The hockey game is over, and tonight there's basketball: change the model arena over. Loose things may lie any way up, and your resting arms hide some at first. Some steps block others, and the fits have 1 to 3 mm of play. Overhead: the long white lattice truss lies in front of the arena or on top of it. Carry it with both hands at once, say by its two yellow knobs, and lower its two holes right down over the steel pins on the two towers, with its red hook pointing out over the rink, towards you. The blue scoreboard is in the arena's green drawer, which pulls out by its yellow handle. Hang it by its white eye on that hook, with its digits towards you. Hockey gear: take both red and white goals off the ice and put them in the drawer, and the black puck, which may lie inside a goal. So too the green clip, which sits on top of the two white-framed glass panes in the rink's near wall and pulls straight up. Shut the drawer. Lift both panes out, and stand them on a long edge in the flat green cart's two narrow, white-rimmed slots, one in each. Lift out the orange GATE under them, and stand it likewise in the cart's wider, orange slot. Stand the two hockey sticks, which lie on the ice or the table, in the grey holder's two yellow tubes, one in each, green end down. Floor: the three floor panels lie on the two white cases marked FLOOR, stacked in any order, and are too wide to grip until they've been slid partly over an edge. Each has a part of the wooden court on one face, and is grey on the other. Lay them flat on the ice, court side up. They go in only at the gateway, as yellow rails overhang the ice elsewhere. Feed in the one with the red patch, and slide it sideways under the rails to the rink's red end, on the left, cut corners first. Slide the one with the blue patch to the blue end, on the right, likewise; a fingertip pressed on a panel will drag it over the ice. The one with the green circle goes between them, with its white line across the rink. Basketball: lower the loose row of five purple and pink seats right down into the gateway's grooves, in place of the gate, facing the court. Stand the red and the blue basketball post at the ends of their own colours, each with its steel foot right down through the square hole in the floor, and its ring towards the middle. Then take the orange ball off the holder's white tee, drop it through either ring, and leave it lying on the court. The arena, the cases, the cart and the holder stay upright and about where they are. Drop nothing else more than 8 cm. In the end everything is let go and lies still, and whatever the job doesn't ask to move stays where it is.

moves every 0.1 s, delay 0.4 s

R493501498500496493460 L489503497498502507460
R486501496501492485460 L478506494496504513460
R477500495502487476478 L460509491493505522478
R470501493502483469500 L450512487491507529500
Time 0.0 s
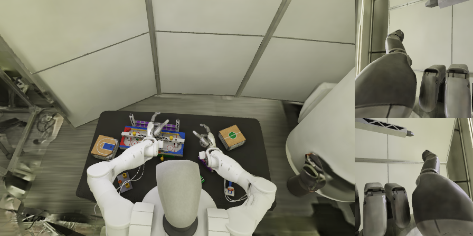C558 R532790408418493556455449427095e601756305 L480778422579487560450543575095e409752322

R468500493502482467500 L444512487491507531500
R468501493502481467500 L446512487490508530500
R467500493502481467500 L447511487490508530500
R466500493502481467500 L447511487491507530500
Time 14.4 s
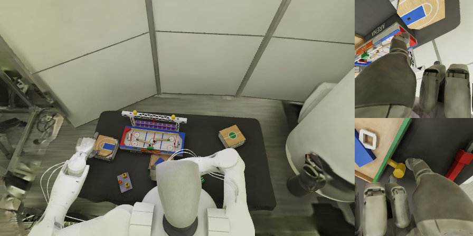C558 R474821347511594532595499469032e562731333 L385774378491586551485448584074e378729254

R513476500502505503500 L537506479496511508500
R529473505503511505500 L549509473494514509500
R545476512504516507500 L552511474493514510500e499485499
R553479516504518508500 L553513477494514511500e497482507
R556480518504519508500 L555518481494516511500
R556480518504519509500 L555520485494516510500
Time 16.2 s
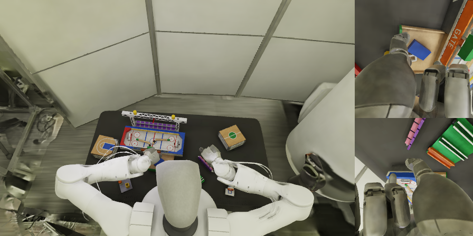C558 R544788367507590543534538414032e621723289 L463807367477591535567489573074e388723309

R540485511503513506500
R526490508503509504500
R512495504502504502500
R502498501
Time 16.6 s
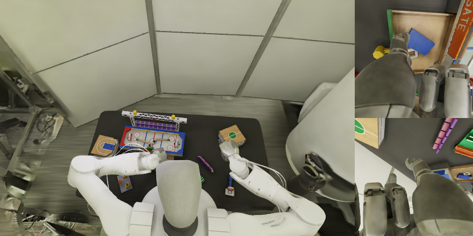C558 R570778375508588547500548412032e625723274 L473814370475591534574496567074e397726321

hold
hold
L500507499500499499500
L500513499
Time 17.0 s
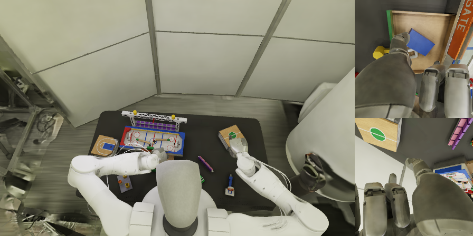C558 R579775378509587549488550414032e625723270 L473814370475591534574496567074e397726321

L499516500
L498517502
L499512501
L500506500e506496506
L500502501e505495505
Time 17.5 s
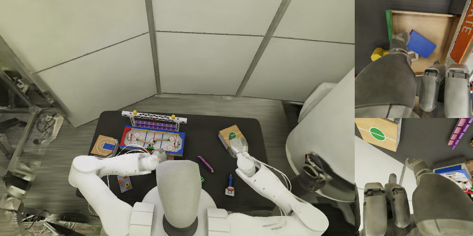C558 R579775378509587549488550414032e625723270 L473818370475591534574495567074e398727321

hold
hold
hold
hold
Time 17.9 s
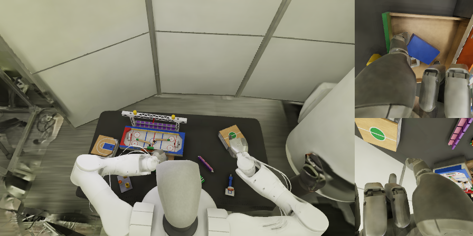C558 R579775378509587549488550414032e625723270 L472822370475591533574496568074e400728323

L500500499500499500460
L500500499500499500460
L500500500500500500460
L500500500500500500460
L500500500500500500460
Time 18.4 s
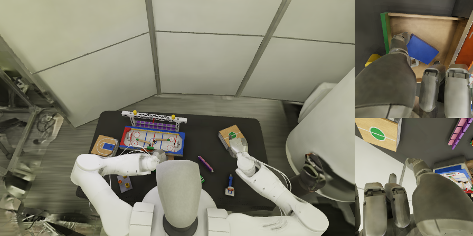C558 R579775378509587549488550414032e625723270 L473822371475591534573495568067e400728323

hold
hold
hold
hold
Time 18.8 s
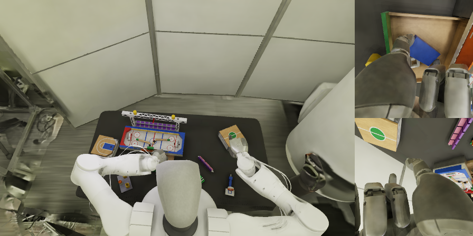C558 R579775378509587549488550414032e625723270 L473822370475591534573495568060e400728323

R493500499493499505494
R485500498487497509494
R475500497480495515500
R468500496473493520500
R465498496472493522500
R465498496473493523500
R466499495474494525500 L500493500e501492501
R467500495474495525500 L500486500e499488500
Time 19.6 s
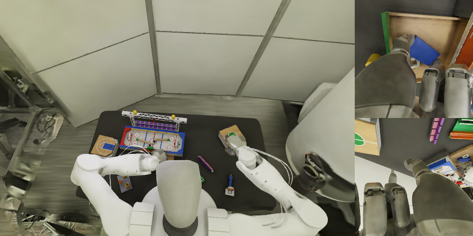C558 R571775377490596526486524404028e624721275 L473822370475591534573495568060e400728323

R467501496475495525500 L501476501
R466501496475496526500 L500469500
R467501495475498527500 L489462502491497489490
R467501495475499527500 L477459502481493478490
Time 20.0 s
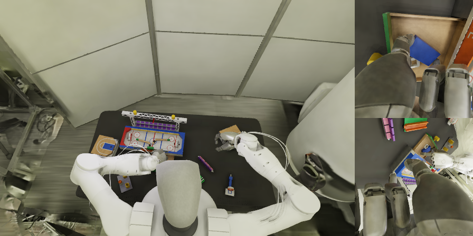C558 R557774375456588484495479402028e621720288 L472820370475591534573495568060e400726323

R468501495476500528500 L475458504478491474490
R468501495477501528500 L477459504478492473490
R468502495476502528500 L483462504478492472490
R468502494476503528500 L489465504478492472490
